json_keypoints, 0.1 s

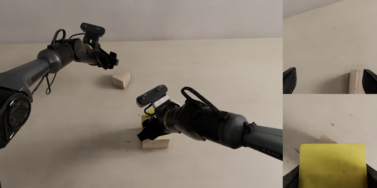R 280 -45 112, 41 26 -87, 54 -84 0, 60. L 540 130 110, 60 -25 -76, -38 -93 0, 85. Camera -8 0 684, 56 -1 -83, -1 -100 0
{"right": {"points": [229.9, -76.2, 216.7, 258.2, -11.3, 111.9, 301.3, -78.5, 112.3]}, "left": {"points": [468.6, 159.1, 201.1, 520.5, 81.0, 109.6, 560.0, 178.2, 109.4]}}

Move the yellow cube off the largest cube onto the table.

{"right": {"points": [241.1, -78.7, 241.5, 280.7, -30.8, 137.0, 301.6, -64.1, 137.0]}, "left": {"points": [468.6, 159.1, 201.1, 520.6, 80.8, 109.7, 560.3, 178.4, 109.5]}}
